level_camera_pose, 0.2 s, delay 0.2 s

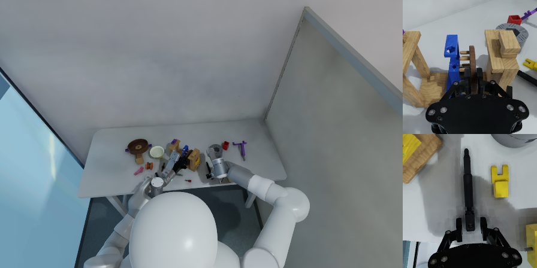R 79 1120 581, -8 94 32, 96 -1 27, 28. L -82 1040 657, 49 26 83, 86 -1 -50, 7. Camera 1142, 1 78 63, 100 -1 0
R520780395492594532596499527028 L479760414549526583586499450007

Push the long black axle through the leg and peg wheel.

R519781395492594532596499527000 L479760414549526583586499450000
